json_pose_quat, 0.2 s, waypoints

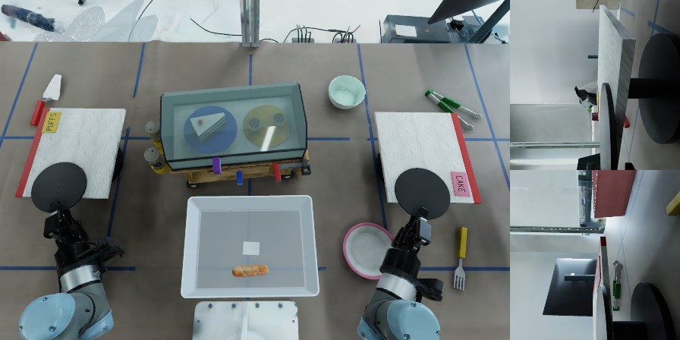R 307 -446 108, 85 -53 -3, -3 1 -100, 30. L 347 467 108, 89 46 -3, -3 -2 -100, 31. Camera 177 -26 811, 35 -1 -94, -2 -100 0
{"right": {"position": [0.307, -0.446, 0.108], "rotation": [0.334, -0.349, 0.628, -0.610], "gripper": 0.030}, "left": {"position": [0.347, 0.467, 0.108], "rotation": [0.595, -0.615, 0.371, -0.361], "gripper": 0.031}}

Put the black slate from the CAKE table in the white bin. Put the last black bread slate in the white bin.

{"right": {"position": [0.313, -0.450, 0.108], "rotation": [0.337, -0.354, 0.627, -0.607], "gripper": 0.000}, "left": {"position": [0.353, 0.470, 0.108], "rotation": [0.595, -0.616, 0.372, -0.359], "gripper": 0.000}}
